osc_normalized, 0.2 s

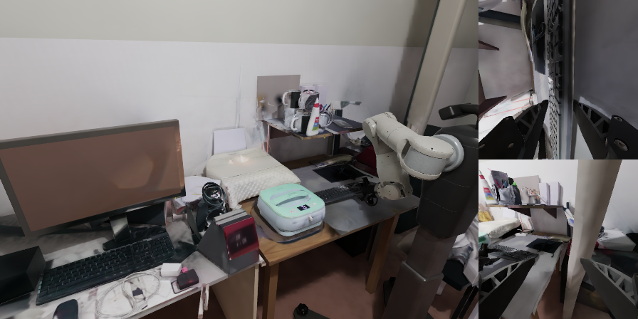R 250 -408 258, 90 35 -26, 36 -93 1, 82. L 378 50 48, 86 5 -51, -51 -3 -86, 39. Camera -473 1065 744, 85 -34 -40, -37 -93 0

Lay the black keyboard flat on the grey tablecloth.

[0.000, 0.000, 0.000, 0.000, 0.000, 0.000, -1.00, -0.038, 0.000, -0.068, -0.013, 0.093, -0.007, 0.02]
